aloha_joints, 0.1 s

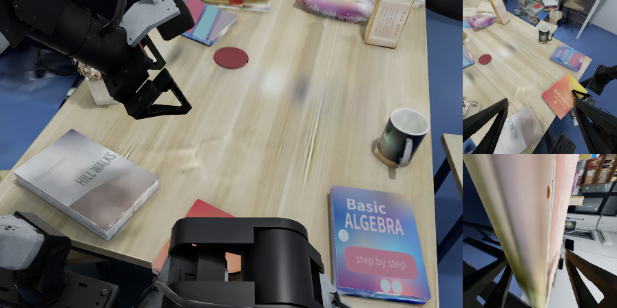R joints 104 127 57 -70 51 55, 82 -44 11, 87 -28 -40, 39 -10 91, 78. L joints -18 57 76 -68 23 23, 208 115 307, 46 -56 -69, -77 -64 2, 98. Camera -230 -61 696, 66 12 -75, 26 -96 8
[-0.309, 0.997, 1.319, -1.179, 0.404, 0.403, 1.00, 1.819, 2.209, 0.991, -1.225, 0.891, 0.964, 0.79]

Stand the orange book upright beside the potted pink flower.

[-0.478, 1.034, 1.512, -1.274, 0.166, 0.159, 1.00, 1.792, 2.119, 0.986, -1.241, 0.907, 0.911, 0.36]
